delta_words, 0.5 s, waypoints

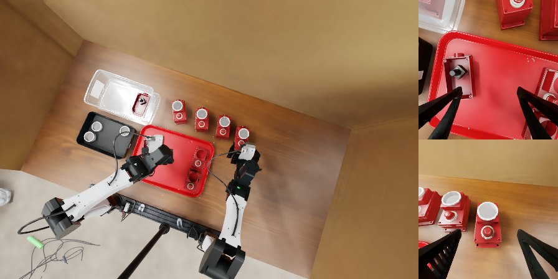R 162 837 58, 16 57 81, 98 0 -20, 93. L -234 843 35, 2 93 36, 100 0 -6, 92. Camera 944, 0 99 11, 100 0 0

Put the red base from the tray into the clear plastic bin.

R open 1 L left 66 up 15 away 16 tipaway 9 ccw 4 tipright 1 open 1
